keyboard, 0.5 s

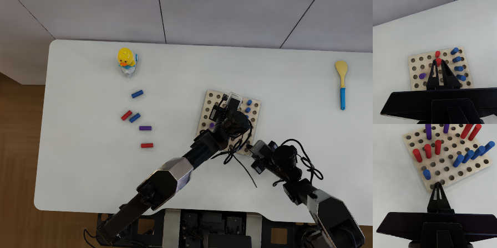R 210 1275 103, -58 64 50, 65 -1 76, 0. L 147 1235 237, 28 68 67, 93 -1 -38, 12. Camera 1302, 0 99 14, 100 0 0

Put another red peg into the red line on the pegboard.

R> d1 f4 s1 L> d1 f4 x12
